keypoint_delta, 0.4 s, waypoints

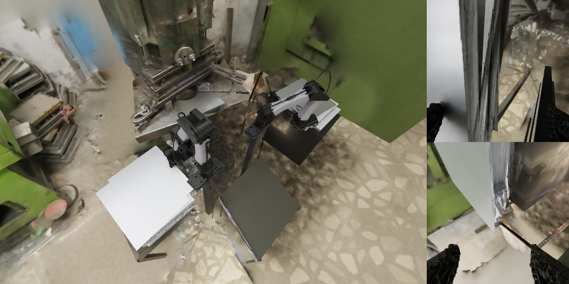R 615 1168 957, 18 50 85, -52 78 -35, 63. L -209 1073 532, -36 91 -22, 64 42 65, 94. Camera 1358, 0 85 53, 100 0 0

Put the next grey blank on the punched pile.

R499500500505497501500504499 L541492521503499462511488476
